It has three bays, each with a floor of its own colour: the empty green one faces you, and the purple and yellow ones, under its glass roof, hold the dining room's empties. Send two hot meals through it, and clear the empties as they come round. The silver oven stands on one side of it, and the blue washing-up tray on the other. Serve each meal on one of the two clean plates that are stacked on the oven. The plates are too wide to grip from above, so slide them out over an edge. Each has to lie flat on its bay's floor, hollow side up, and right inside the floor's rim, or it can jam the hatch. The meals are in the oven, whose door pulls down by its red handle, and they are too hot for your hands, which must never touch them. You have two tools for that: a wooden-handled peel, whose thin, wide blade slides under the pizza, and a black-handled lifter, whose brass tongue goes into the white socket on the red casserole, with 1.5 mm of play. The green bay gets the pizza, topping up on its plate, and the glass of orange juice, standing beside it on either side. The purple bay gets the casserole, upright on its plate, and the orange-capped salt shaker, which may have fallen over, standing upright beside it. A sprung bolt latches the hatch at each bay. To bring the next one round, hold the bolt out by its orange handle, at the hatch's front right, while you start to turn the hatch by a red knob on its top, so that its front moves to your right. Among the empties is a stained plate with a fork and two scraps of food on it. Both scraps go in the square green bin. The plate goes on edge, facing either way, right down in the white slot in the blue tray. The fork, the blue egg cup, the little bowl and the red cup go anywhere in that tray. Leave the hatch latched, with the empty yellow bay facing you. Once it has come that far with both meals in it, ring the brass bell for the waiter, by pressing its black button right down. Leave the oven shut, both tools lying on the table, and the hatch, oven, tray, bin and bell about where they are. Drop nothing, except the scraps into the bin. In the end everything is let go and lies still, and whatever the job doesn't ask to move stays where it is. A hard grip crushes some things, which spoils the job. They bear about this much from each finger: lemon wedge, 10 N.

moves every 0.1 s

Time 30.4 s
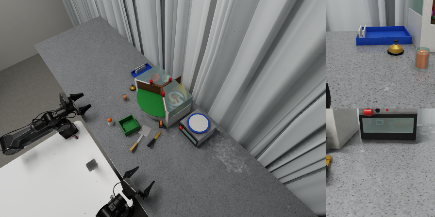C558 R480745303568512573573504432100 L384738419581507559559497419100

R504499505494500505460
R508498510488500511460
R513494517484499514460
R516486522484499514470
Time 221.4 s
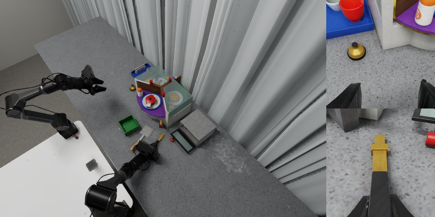C558 R490761349554542573581498441015 L418711424572561533543497410049

R499501500500499501519
R499501500500500501515
hold
hold
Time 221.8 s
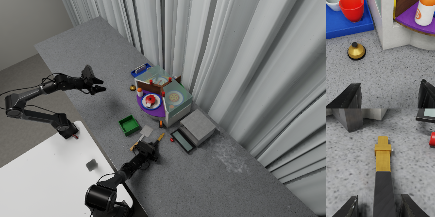C558 R490761349553541574581499442031 L418711424572561533543497410049

R501501499
hold
hold
hold
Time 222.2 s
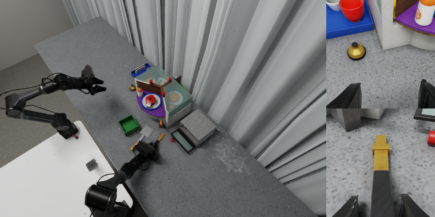C558 R490762349554542573581499441031 L418711424572561533543497410049

hold
hold
hold
R499487498
R497474496499499501500
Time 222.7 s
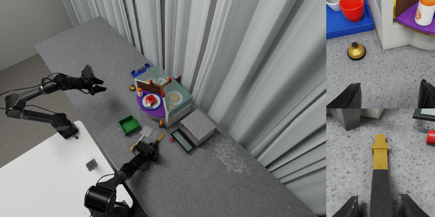C558 R490760348554543573581499441031 L418711424572561533543497410049

R502469497499498506505
R507470500499497511505
R518479502494499515500
R525484502489500516500
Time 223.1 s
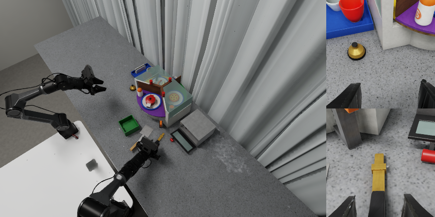C558 R493751348547551572581507442035 L418711424572561533543497410049

R530490502485502513500
R530496501484503510500
R527503499485505508500
R524504498487505505500
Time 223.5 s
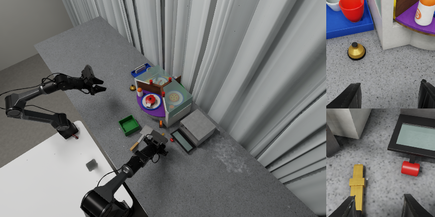C558 R501749350542566562580506440035 L418711424572561533543497410049

R520503499490505503500
R517502500492504502500
R515501499494504502500
R513501498495504501500
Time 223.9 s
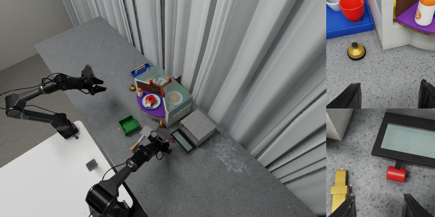C558 R506749351542572555578502438035 L418711424572561533543497410049

R512500498495504501500
R512499498495504501500
R512499498495504501500
R509499497497503501500
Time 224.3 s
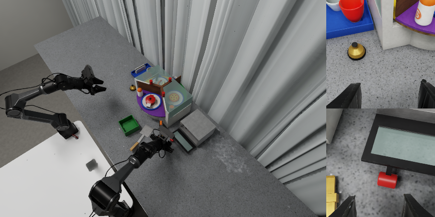C558 R509750352543575550577499436035 L418711424572561533543497410049

R506499496
R504498496
R503498496
R503498496
R503497496
R503498497
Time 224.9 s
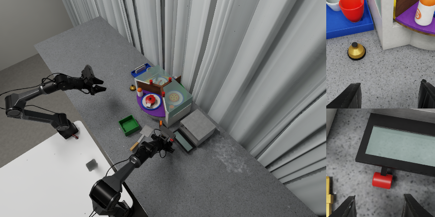C558 R510750351543576549576499435035 L418711424572561533543497410049

R501498498
hold
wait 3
R505506505
R508512509
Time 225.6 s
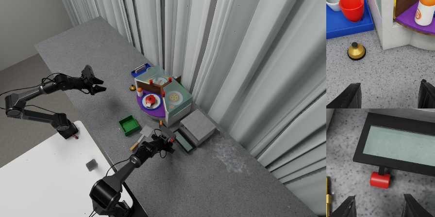C558 R510750351543576548575499434035 L418711424572561533543497410049

R510514511
R510514512
R509511511
R508509510
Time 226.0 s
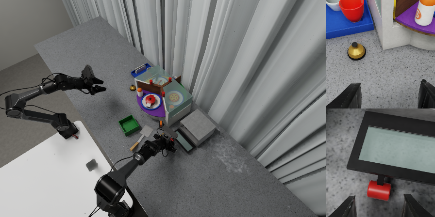C558 R513755354543577548575499434035 L418711424572561533543497410049

R507507508
R506505508
R505504507
R504503506
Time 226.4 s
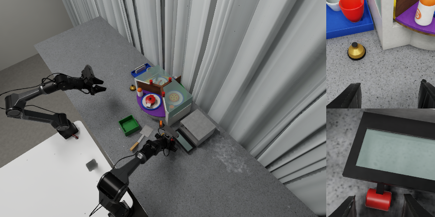C558 R514758355543577548575499434035 L418711424572561533543497410049

R504503506
R504503506
R503502505
R502500504
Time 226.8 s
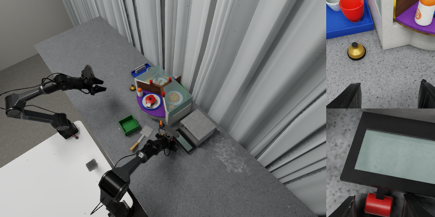C558 R515759356543577548575499434035 L418711424572561533543497410049

R502499503501499499479
R501498502501499499479
R501498502502499499489
R502498502501500499493
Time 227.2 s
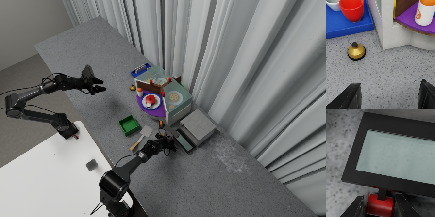C558 R515759356543577548575499434022 L418711424572561533543497410049

R502498502501500499493
R502498502501500499494
R501498502501499499504
R501499502501500499490
R502499501
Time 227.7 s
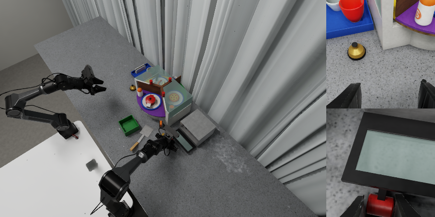C558 R515759356543577548575499434021 L418711424572561533543497410049

R501499502501500499504
R501499501
R501499501
R501499501
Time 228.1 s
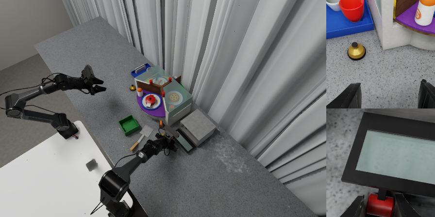C558 R515759356543577548575499434021 L418711424572561533543497410049

R501499501
R501499501
R501499501
R501499501
R501499501
R501499501
R502492502
R502485502
R504475503
R506465505
R510458508502499498500
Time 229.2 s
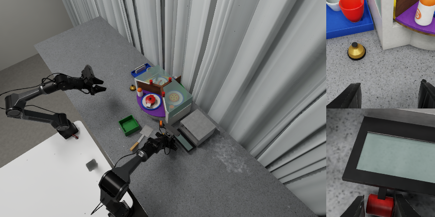C558 R515756356541579546575499434021 L418711424572561533543497410049

R515454511503499497500
R520454515504499496500
R524456518505499495500
R524468519503499496500
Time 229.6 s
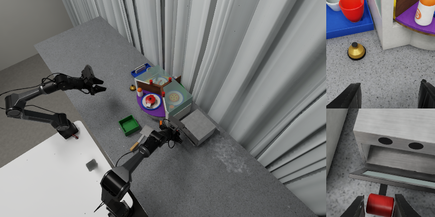C558 R522741362545574550575499434021 L418711424572561533543497410049

R518482514
R510490508
R505495504498499502500
R502498502498499502500
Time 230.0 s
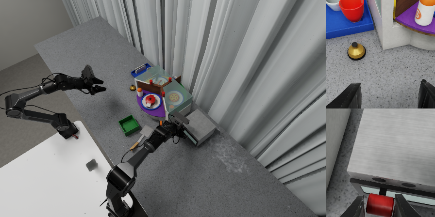C558 R527739366545575549575499434021 L418711424572561533543497410049

R502498502
R502497501
R502497501
R502497501
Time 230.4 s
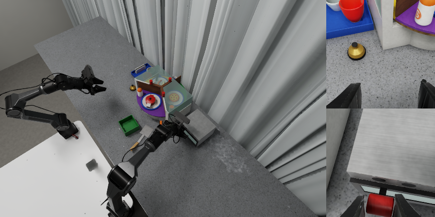C558 R527739366543576548575499434021 L418711424572561533543497410049

R502497501
R502497501
R502497502
R501498501
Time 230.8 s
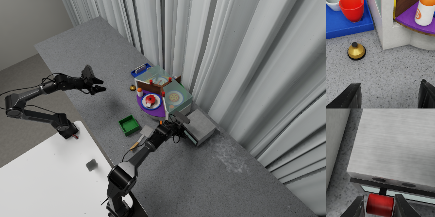C558 R527739366543576548575500434021 L418711424572561533543497410049

R501498501
R501498501
R501498501
R502498501
R501498501
R501498501
R501498501500499499514
R501498501500499499514
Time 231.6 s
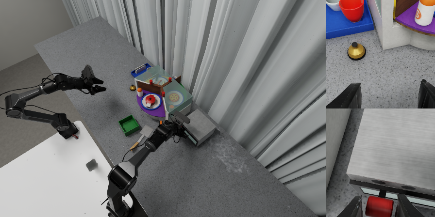C558 R528739366544575549576498435029 L418711424572561533543497410049

R501498501500500500509
R495500498
R495500498
R496501498
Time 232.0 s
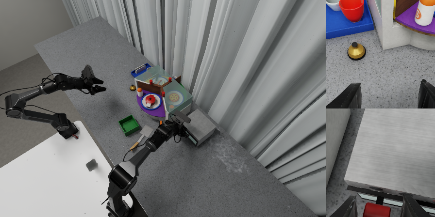C558 R529738367544575550576498435033 L418711424572561533543497410049

R496501498
R496501498
R496501498
R497500499
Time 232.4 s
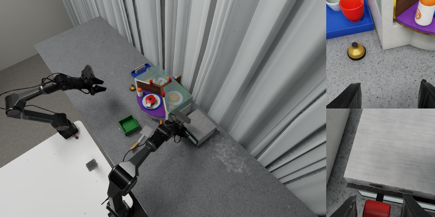C558 R528739366544576549576499435033 L418711424572561533543497410049

R498500500
hold
R499499501
hold
R495493496 L515497501501501498490
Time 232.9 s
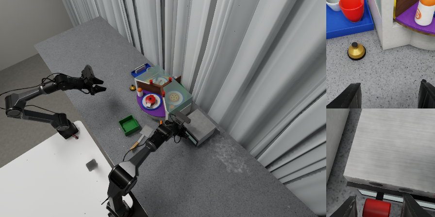C558 R528739366543576549576499434033 L418712424572561533543497410047

R491486491 L530494502502503496490
R489485489 L536492504502503495495
R486490490499496501500 L540489504503504494500
R484497493498493502500 L542487504504504493500
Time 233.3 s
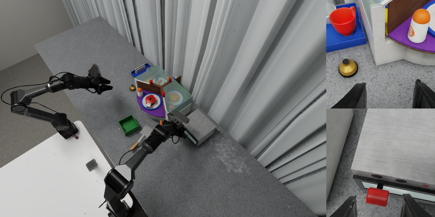C558 R525732363544575550576498436034 L429711425575558531540497408040

R484502496498491502500 L539487503504503493500
R481506500499488503500 L540485503504503492500
R480509501499486503500 L541483503504503490500
R482510501499486503500 L538482502504503490500
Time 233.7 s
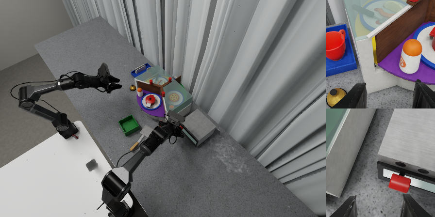C558 R519731364536575555585499447034 L442710427579553530537497407040

R481510501500486503500 L539480502505503489500
R480510502501485503500 L540478502505502489500
R481510502501486504500 L537478501505502489500
R479510502502485504500 L537476501504502488500
